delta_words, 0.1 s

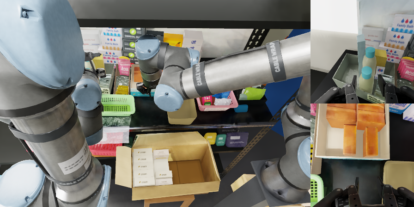R 36 648 573, 13 96 24, 99 -15 7, 40. L -244 552 587, -29 50 82, 94 0 33, 47. Camera 725, 4 78 62, 100 -6 0

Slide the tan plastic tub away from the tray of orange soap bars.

R right 42 up 8 near 56 tipnear 13 cw 3 tipright 8 open 1 L right 0 close 1
